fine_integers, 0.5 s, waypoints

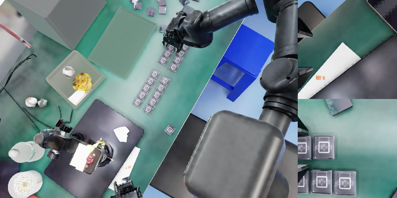R 334 -411 13, 0 0 -100, -100 5 0, 52. L 203 224 93, 0 0 -100, 73 -68 0, 52. Camera 225 26 1009, 9 -16 -98, -88 -47 0
33361,-41075,1321,21669,-22716,3,5155,20311,22402,9309,-28767,-12543,-37,5185

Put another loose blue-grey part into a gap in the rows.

31623,-44589,5337,24251,-20034,-56,5228,20307,22381,9333,-28779,-12527,-43,5226
